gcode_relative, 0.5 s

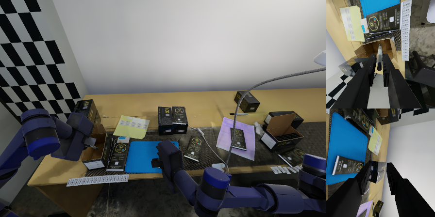R 501 15 243, 81 40 -42, 40 14 91, 24. L 525 314 254, 41 5 -91, -91 14 -40, 10. Base. Camera 170 0 744, 77 0 -64, 1 -100 1

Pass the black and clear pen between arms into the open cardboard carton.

T1 G91 G1 X0.0 Y0.0 Z0.0 A0.0 B0.0 C0.0 S24.2
T2 G91 G1 X0.1 Y5.8 Z-23.8 A-0.1 B0.2 C1.3 S0.0
